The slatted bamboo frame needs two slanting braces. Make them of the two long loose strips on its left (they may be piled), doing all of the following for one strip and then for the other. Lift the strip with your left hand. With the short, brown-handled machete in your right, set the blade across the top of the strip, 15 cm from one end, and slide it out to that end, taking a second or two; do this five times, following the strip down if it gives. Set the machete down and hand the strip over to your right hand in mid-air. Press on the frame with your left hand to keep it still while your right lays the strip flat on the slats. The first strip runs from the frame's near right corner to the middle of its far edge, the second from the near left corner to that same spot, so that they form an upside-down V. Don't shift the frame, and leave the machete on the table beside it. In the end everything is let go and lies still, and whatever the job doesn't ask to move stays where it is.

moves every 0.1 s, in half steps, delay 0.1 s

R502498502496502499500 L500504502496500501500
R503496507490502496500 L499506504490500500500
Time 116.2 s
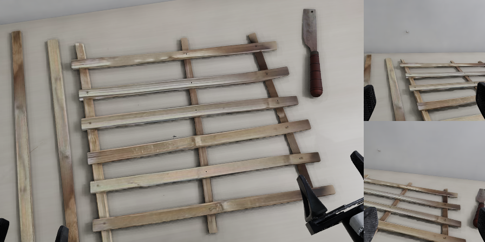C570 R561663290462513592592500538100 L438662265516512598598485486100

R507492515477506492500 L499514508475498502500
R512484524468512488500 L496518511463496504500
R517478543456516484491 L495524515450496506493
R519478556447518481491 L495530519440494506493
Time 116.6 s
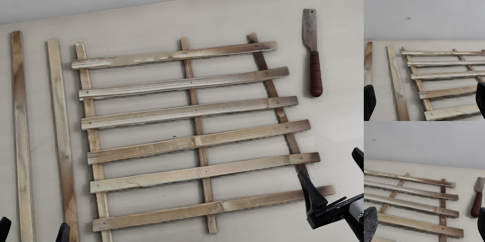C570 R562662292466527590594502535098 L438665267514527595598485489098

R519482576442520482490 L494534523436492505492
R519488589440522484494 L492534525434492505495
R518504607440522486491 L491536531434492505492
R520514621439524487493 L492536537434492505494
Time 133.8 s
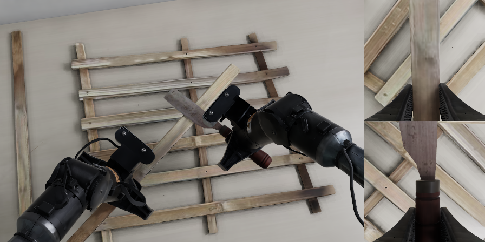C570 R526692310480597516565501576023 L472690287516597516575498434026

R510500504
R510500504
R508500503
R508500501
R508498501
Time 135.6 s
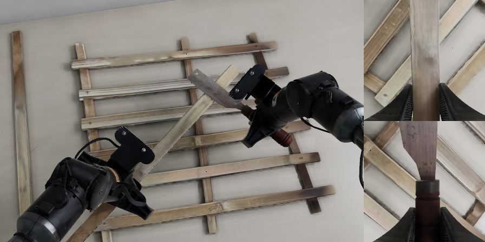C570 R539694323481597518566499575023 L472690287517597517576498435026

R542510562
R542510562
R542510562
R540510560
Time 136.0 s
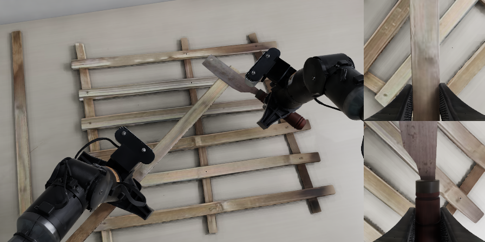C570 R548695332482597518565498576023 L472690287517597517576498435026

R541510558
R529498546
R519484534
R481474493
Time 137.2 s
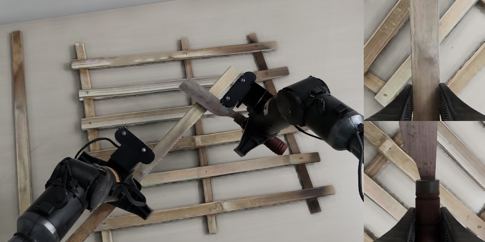C570 R533692314482597515564500577023 L472690287516597517576498435026

R464512473
R486512502
R499512516
R517514531
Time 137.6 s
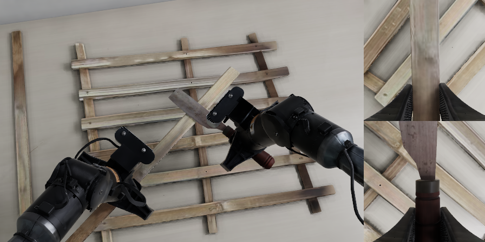C570 R528694310481597517566500575023 L472690287516597517576498435026

R529516544
R539520555
R542518560
R542518564
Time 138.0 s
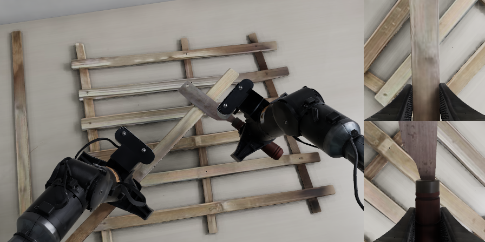C570 R535696316482597517565499576023 L472690287516597516576498435026

R541516566
R541514566
R541514566
R542514564
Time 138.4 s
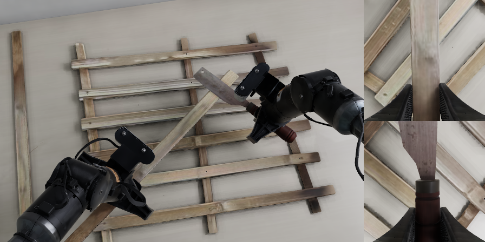C570 R543698326482597517565499576023 L472691286516597516576498435026

R540514562
R540514560
R540514560
R532502550
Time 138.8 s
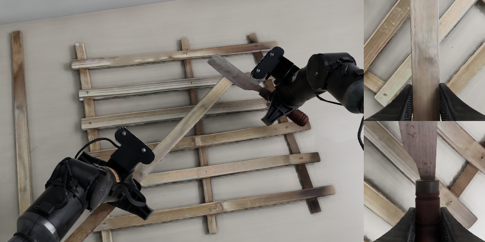C570 R551701336482597518565499576023 L472690287516597516576498435026

R523490541500500502490
R527490541500518502490
R535494547499536504490
R551506556497554504490
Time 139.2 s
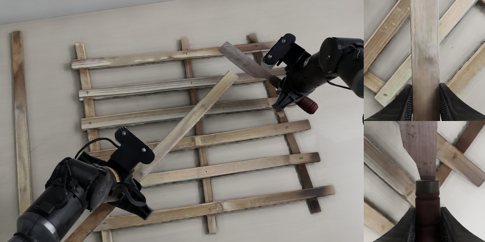C570 R557700343482597518569499573023 L472690287516597517576498435026

R562512563500564502490
R567516568500568500490 L519506505502490498490
R569516571500570500490 L539510511504482499490
R568516575502572500490 L569520522507468495490
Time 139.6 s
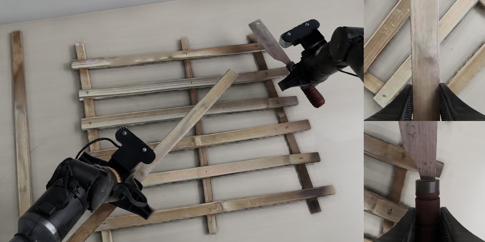C570 R567702351489597522589500545023 L474690287517597518577498436026

R568514575504572501490 L590532530509460495490
R562518565502564500490 L602538534511454494490
R555524556502556500490 L608538535511452494490
R538536539500540500490 L594532532511456494490
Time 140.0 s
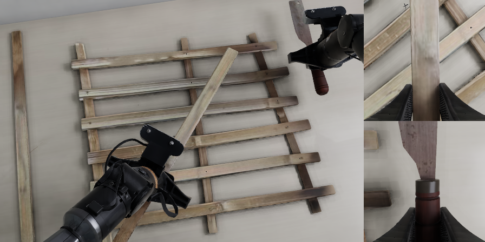C570 R578706362499597525600499507023 L489695291515595527589499454026

R526546527500528500490 L580528528509460493490
R511550518500514500490 L546520518507474497490
R503548517504506501490 L521514510504486501490
R501534516 L504510503
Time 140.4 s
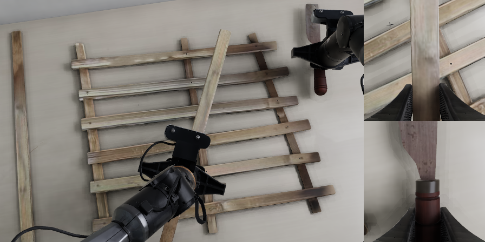C570 R582713364503597523600499492023 L501698295512593534596498472026

R500524514 L498508502
R500514510 L496508501
R499508508 L498508500
R499506508 L498506500
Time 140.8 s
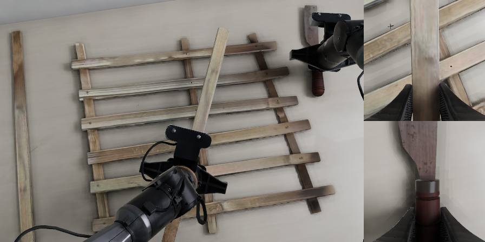C570 R582717365503597524600499492023 L501699296511593535596498473026

R499506508 L498504500
R499506506
R499506508
R499506506
R499506506
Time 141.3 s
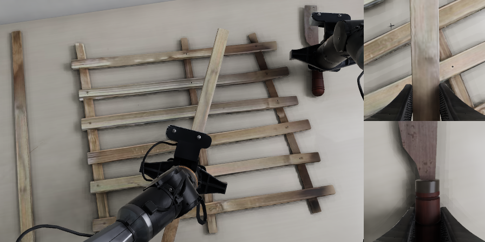C570 R582717366503597525600499492023 L501699296510593535596499473026

R499506504
R500506500
R500506500
R500504500
R500504500
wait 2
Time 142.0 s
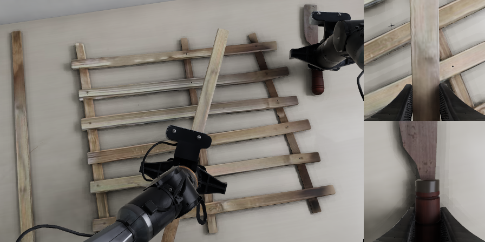C570 R582717366503597526600499492023 L501699296510593535596499473026

hold
R498502498498500500524
R498500498498500500524
R500500498500500500519
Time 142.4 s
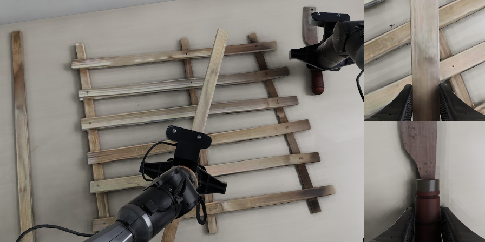C570 R582717367503597526600499492035 L501699296510593535596499473026

R501498496
R501498496
R501498494
R499498496
R501488496
R501478496
R499440496
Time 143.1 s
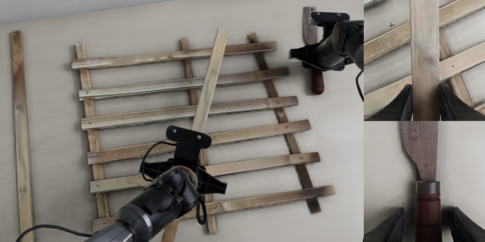C570 R582717367503597526600499492046 L501699296510593535596499473026

R499404496
R473386489502502500505
R446386483506506501505
R407414464508510499500
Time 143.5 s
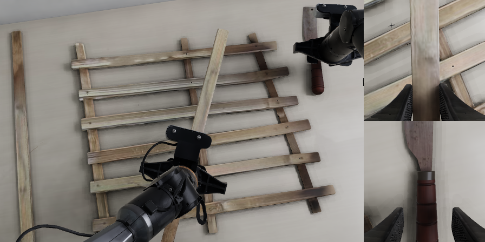C570 R582709365503597524600499491048 L501699296510593535596499473026

R377438446508510499500
R365458434506512499500
R363464434508514501500
R365460438510516502500
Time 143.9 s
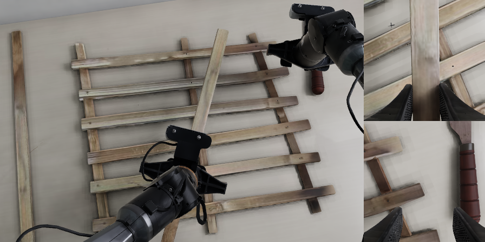C570 R563698356506596526599498485050 L501699296510593535596499473026

R367458438510516502500
R369460437510514500505
R370464431508514499505
R374478430506512499500
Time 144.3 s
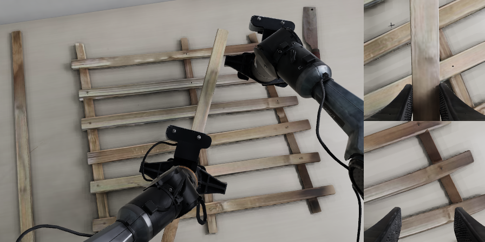C570 R540693346508595531597499478054 L501699296510593535596499473026

R376486432504510501500
R390492444504506501500
R405502453
R433504466
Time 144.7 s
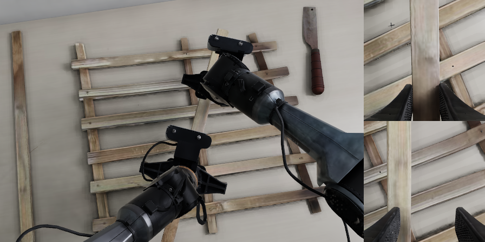C570 R519692335509594533597500474055 L501699296510593535596499473026

R457502476
R480498488
R490496496
R496494499
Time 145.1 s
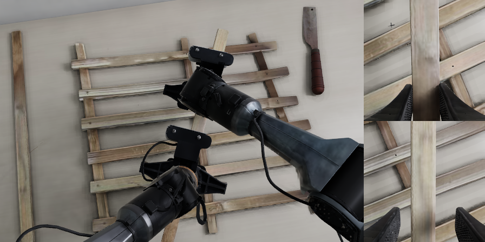C570 R512693331510594533596499473055 L501699296510593535596499473026

R496494501
R498494502
R498494500
R498494500
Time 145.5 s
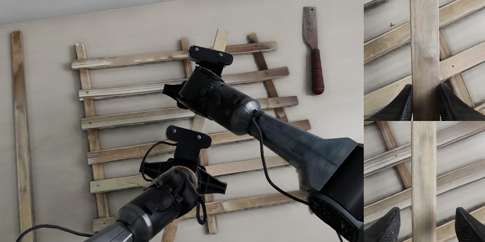C570 R512693331510594533596499473055 L501699296510593535596499473026

R498496500
hold
hold
hold
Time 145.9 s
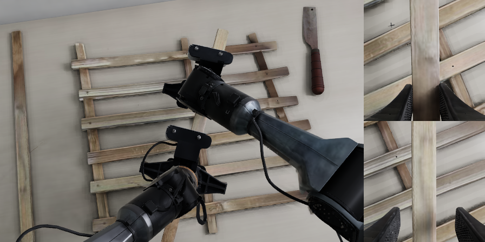C570 R512692331511594533596499473055 L501699296510593535596499473026

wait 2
R500510500
R498518500
R496538497
R497554495500502500500
R496548497
R496534497
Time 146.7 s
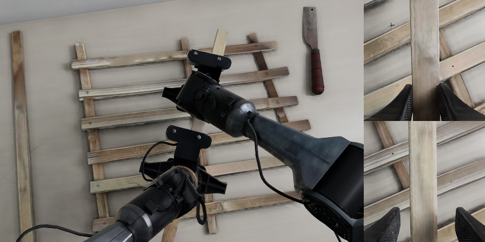C570 R512697331512594533596498472055 L501699296510593535596499473026

R496516499
R498508500
R498506500
R500506498
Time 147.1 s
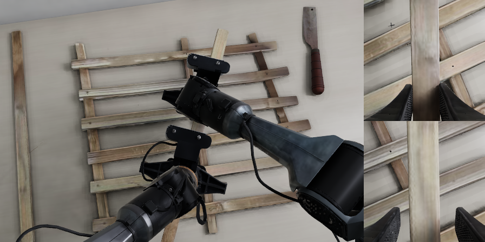C570 R512700331512594533596498471055 L501699296510593535596499473026

R500506498
R500506498
R500504500
R500502500500500502460
R500500500500500502460
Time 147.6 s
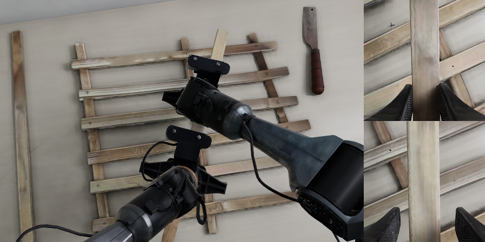C570 R512701331512594533596498472048 L501699296510593535596499473026

R500500500500500500460
R500500498498500500473
R500500498498500500473
R500498498500500500473
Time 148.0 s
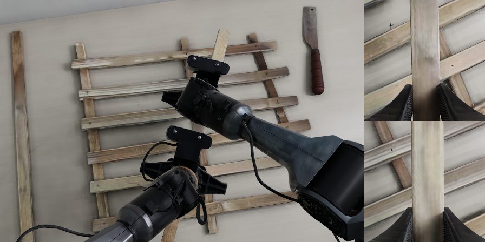C570 R511701331511594533596499472028 L501699296510593535596500473026

R500500498
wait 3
L500500500500500500523
L500500500500500500523
L500500500500500500518
R498496502
R497496504
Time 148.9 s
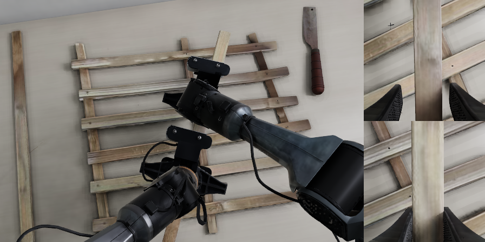C570 R512701330512594533596498472028 L501699296510593535596499473047

R497496504
R497496504
R498496502 L498484487
R498496502 L494470475
R499496504500498500490 L480462464496500499500
R501496506500494500490 L469464458492498501500
R510500512500482500490 L442502474481496505483
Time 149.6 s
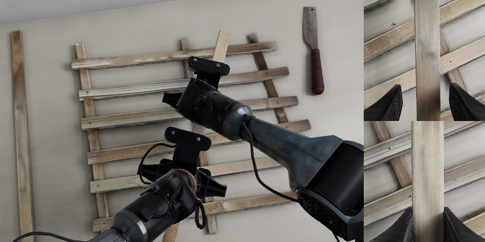C570 R512701330511594533596498472028 L500695293511593535596499473047

R519504518500472500490 L423536489470492507483
R534508528500458500490 L404566504464490510472
R545514534500446500490 L397582511460490509480
R548516537500438500490 L412586505464494508486
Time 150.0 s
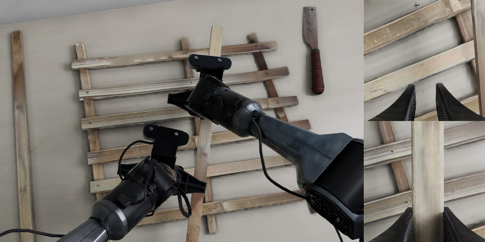C570 R515702334506594534599497489028 L488698293507597523598499478016

R548516539500434502490 L431580500470496507495
R546514538502432502490 L460568495481498505500
R546514538502432502490 L481560491487500502500
R541516535502438502490 L493542491494500501500
